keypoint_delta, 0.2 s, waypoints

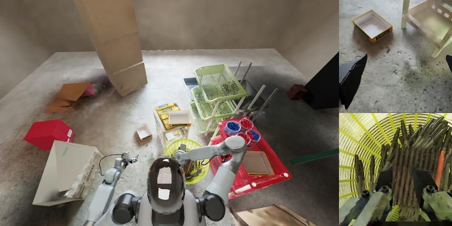R 92 1133 442, 11 91 40, 97 0 -25, 22. L -348 1146 465, 23 60 77, 97 -3 -26, 92. Camera 1556, -1 77 63, 100 2 0

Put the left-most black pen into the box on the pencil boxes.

R494512501508502496498502495
